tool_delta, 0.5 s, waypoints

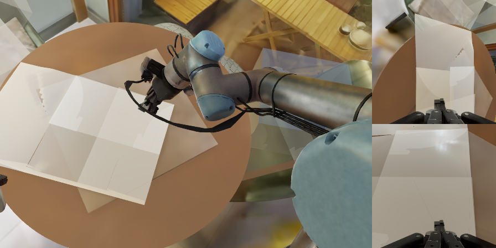R -6 704 402, -45 89 -6, 15 14 98, 0. L -257 530 123, 13 82 56, 19 -58 80, 0. Camera 751, 16 88 45, 98 -18 0

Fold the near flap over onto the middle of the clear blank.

R498499501500499500500 L500501535500500500499
